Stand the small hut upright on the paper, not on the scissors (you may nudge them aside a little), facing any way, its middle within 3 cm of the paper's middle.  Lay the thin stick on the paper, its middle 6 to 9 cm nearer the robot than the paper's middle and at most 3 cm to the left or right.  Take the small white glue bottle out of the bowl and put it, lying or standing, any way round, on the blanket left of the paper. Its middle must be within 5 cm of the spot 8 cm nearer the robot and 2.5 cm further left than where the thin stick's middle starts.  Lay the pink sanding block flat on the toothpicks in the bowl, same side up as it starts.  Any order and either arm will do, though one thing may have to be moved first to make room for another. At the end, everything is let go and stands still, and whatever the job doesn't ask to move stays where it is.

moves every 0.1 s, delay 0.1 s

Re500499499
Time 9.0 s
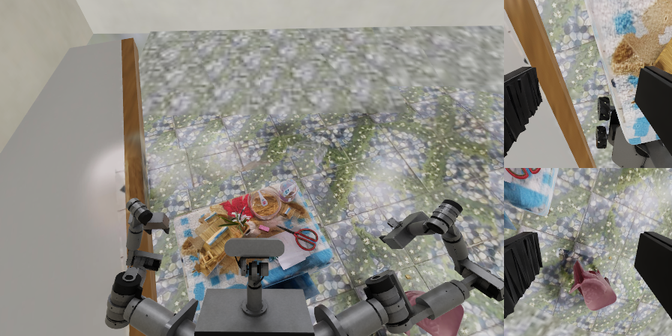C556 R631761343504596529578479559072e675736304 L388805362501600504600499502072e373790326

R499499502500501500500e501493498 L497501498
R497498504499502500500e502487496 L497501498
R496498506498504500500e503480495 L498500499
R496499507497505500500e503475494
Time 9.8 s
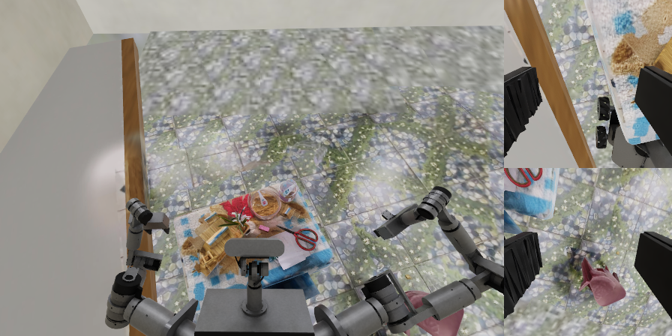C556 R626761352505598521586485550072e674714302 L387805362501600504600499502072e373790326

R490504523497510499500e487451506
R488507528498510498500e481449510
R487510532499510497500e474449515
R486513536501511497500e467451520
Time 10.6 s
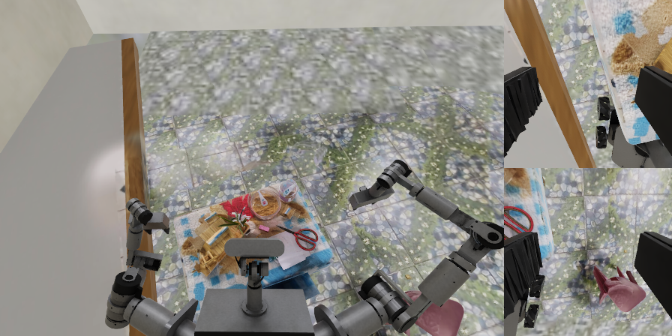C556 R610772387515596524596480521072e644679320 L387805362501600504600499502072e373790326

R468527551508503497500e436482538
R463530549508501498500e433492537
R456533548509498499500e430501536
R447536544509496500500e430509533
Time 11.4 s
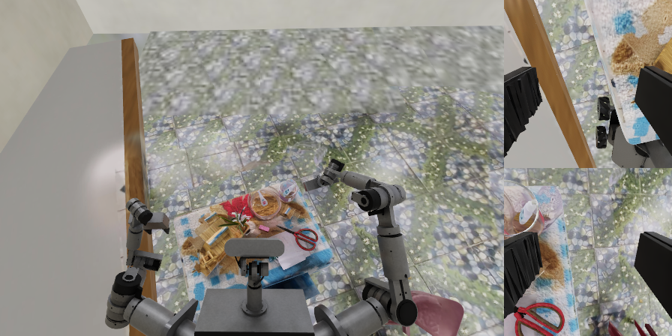C556 R563802423503587550594481527072e590686344 L387805362501600504600499502072e373790326

R424543502504489507500e446532509
R425540493502490508500e452531504
R428537486501490508500e458530501
R436532482501491508500e465527498
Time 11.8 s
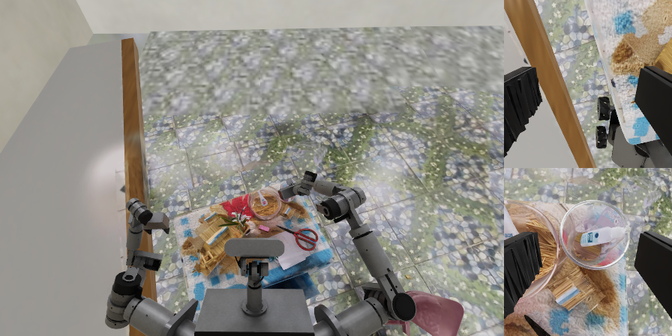C556 R532818421485584553591492540072e571698347 L387805362501600504600499502072e373790326

R445527480500492507500e472523497
R456521481499493506500e478519496
R468515485499495505500e484513497
R482509490499497502500e491508498
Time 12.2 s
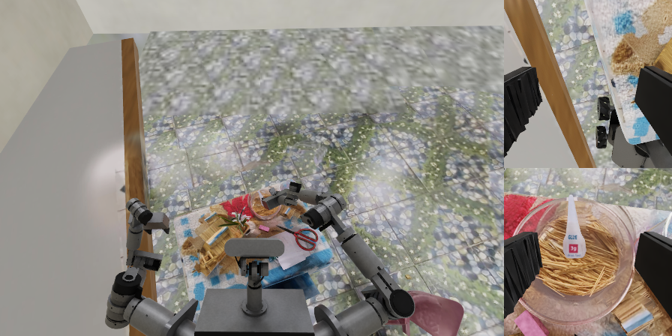C556 R515826415473582550588499548072e563705346 L387805362501600504600499502072e373790326

R493504495e496503499
R497500498
R498500499
R499500499
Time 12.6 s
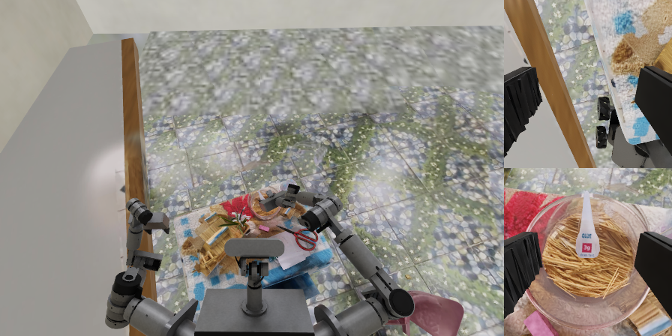C556 R514826414473582550587499548072e561707346 L387805362501600504600499502072e373790326

R499500498
R498500498
R498500498
R498499498
R498500498
R498500499
R498500499
R498500498
R499500498
R499500498
R497504500500500501495
R496509502500500501495
R497512501500501500491
R496512501500501500491
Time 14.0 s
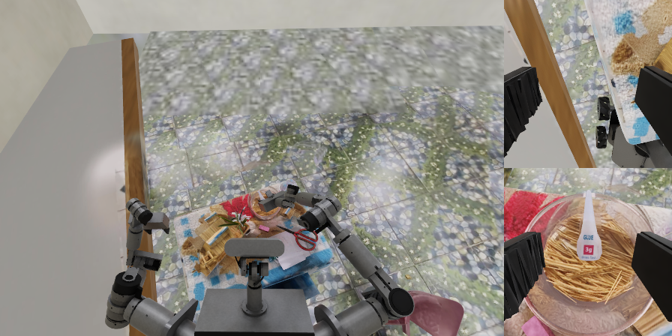C556 R514830416473582551588499548060e561710347 L387805362501600504600499502072e373790326

R496512501500500500493
R496512502499500500495
R496511502e505513505
R496511501
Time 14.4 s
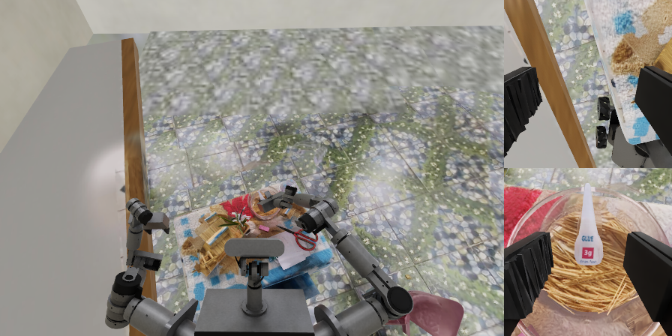C556 R512834417473582550588500547054e560715348 L387805362501600504600499502072e373790326

R496512501
R496511502
R496511502
R496512501
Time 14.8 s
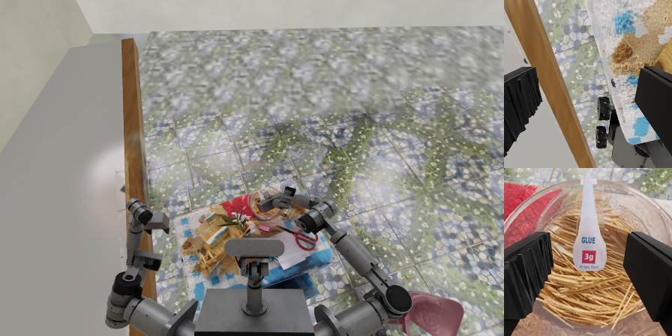C556 R511839419473582550588500548054e561721349 L387805362501600504600499502072e373790326

R496512501
R496511501
R496510502
R496510502
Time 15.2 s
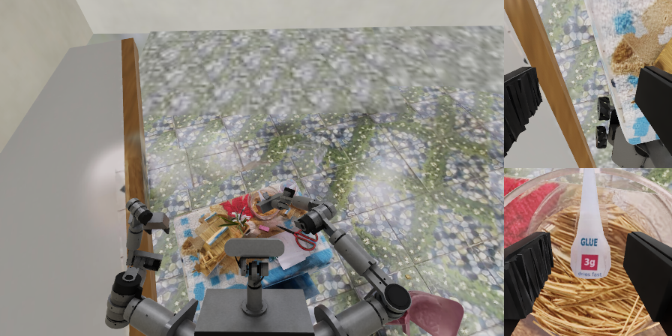C556 R510844420473582550588499548054e562728350 L387805362501600504600499502072e373790326

R495510502
R496510502
R497505500500500501495
R497501498500500501495
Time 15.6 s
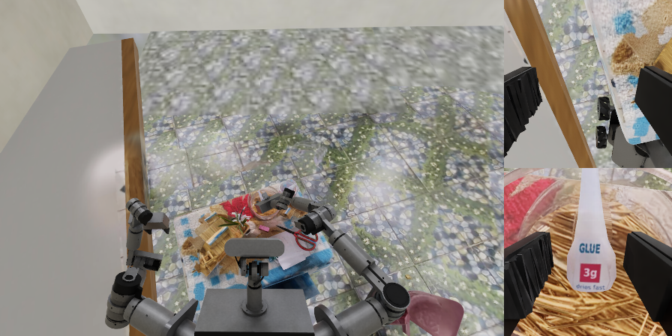C556 R509848421473582550588500548050e563732350 L387805362501600504600499502072e373790326

R498500498500500501491
R498500498500500501491
R498500498500500500491
R498500498500500500491
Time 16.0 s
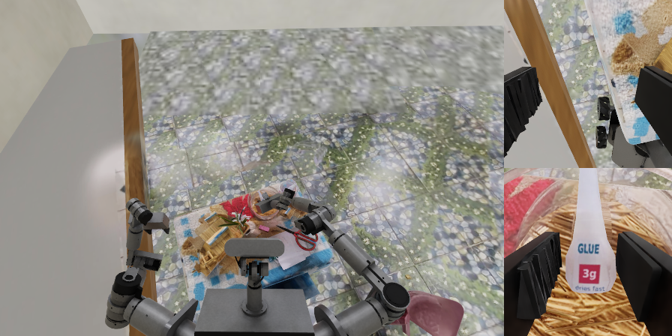C556 R510847422473582551588500547035e563732350 L387805362501600504600499502072e373790326

R497500498500500501491e504501501
R497500499499500501491e505502502
R497499499499500501491
R498500497500500500495
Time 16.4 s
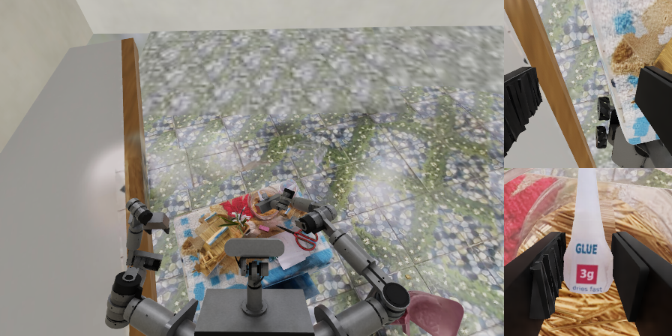C556 R509847422472582550588501548033e564732350 L387805362501600504600499502072e373790326

R498500498500500500495
R497494498500500500495
R498488498500500500505
R498486499
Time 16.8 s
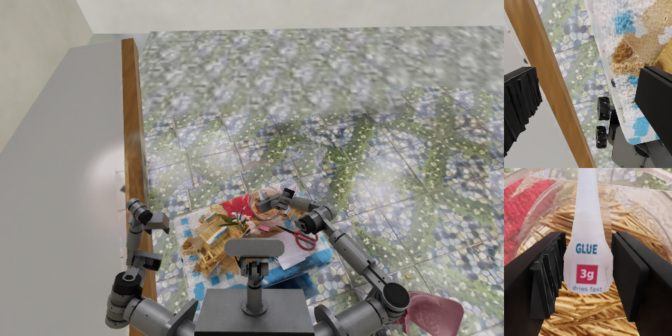C556 R509845422473582551588500547033e563730350 L387805362501600504600499502072e373790326

R498486499
R498486499
R497486499
R497486499
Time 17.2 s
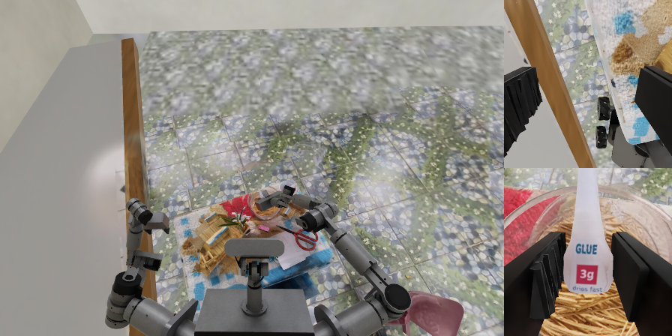C556 R510839422473582551588499548033e564724350 L387805362501600504600499502072e373790326

R497487499e506490501
R498487499e506490501
R497486498
R498486499
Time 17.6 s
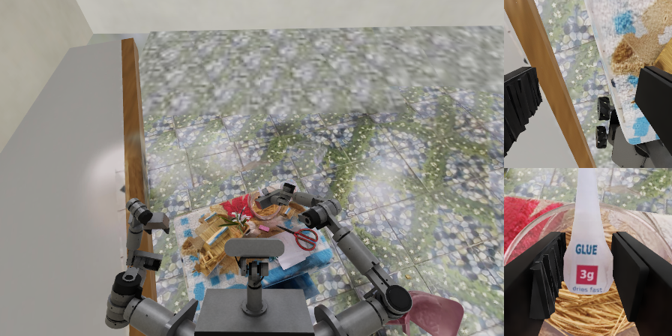C556 R509833422473582551588499548033e565719351 L387805362501600504600499502072e373790326

R498486499
R498486499
R497486499
R497486499
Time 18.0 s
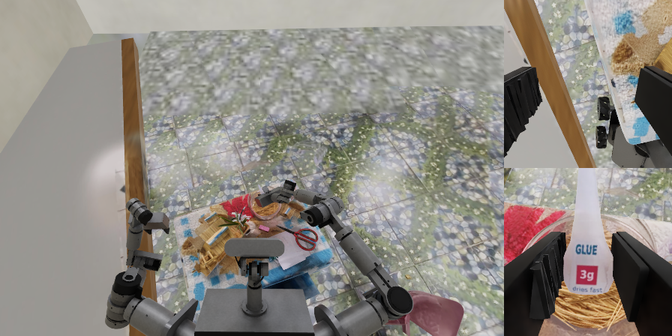C556 R509828422473582551588499547033e566715350 L387805362501600504600499502072e373790326

R498486499
R498492498
R498498498
R498500499
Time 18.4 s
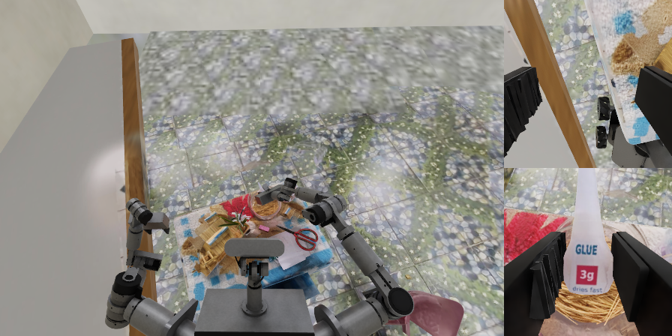C556 R510825422473582551588499547033e567712350 L387805362501600504600499502072e373790326

R498500499
R498500498
R498500498
R498500498
R498500498
R498500498
R497500498
R498499499
R498499499
R498500498
R495505488497500500500e498500499
R487517461491502499500e493503497
R478529428484505497500e486506494
R473532403480506495500e481508491
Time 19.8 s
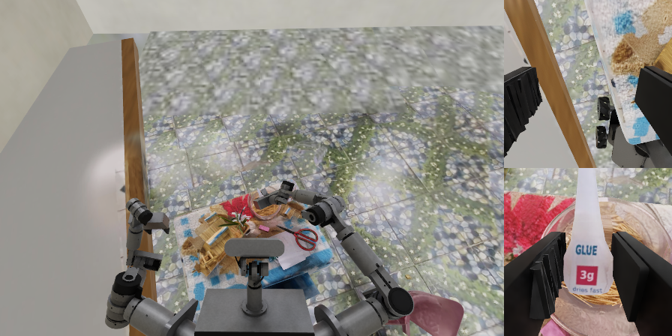C556 R506832406478589540590503543033e564714348 L387805362501600504600499502072e373790326

R474527390480505493500e478508488
R479517390483504492500e478508487
R484507403487503492500e480507488
R488501426491502494500e484506489
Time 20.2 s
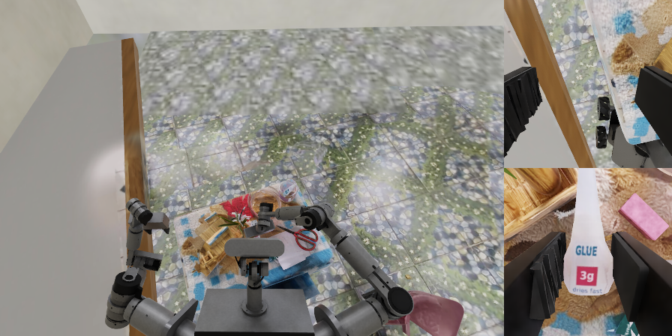C556 R497840357493599516594501534033e556717344 L387805362501600504600499502072e373790326

R494499455495501496500e490504493
R497499482e496501497
R498499496
R499500498
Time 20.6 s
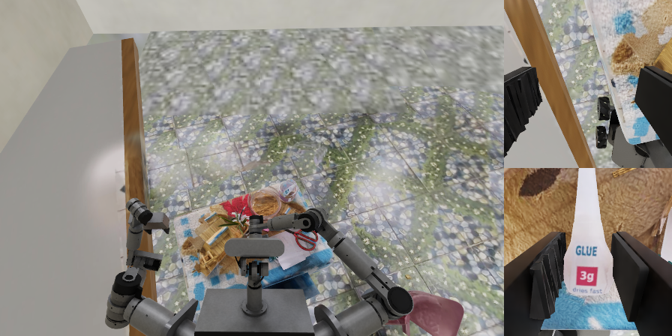C556 R496840350496599513594500534033e553719342 L387805362501600504600499502072e373790326

R498500498
R499500498
R499500498
R499499498
R499499498
R499500498
R499500498
R499500498
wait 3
R500505499
R501511499
R501513499
R501513498
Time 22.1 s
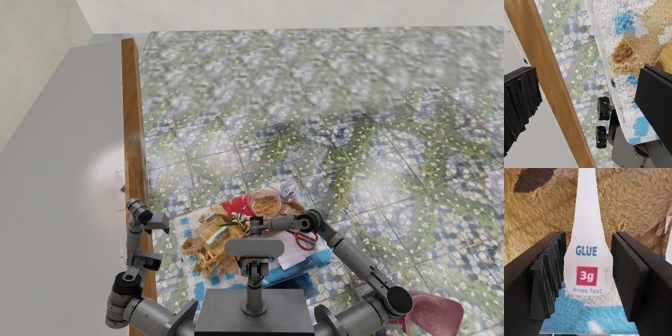C556 R496844349496599513594500534033e553721343 L387805362501600504600499502072e373790326

R502512499e505517505
R502512499e507519506
R500513498
R501513499
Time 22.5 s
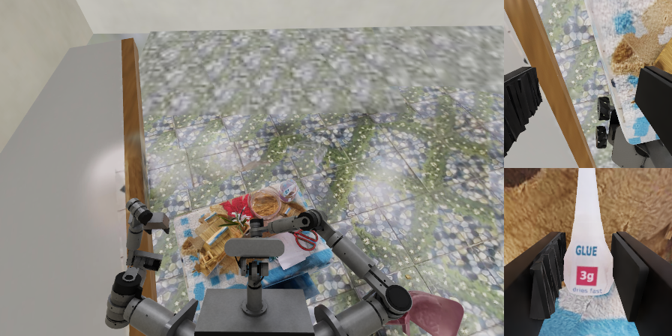C556 R497850349496599513594500534033e554727344 L387805362501600504600499502072e373790326

R501508499
R501506499
R501509499e505513502
R501510499e505516503
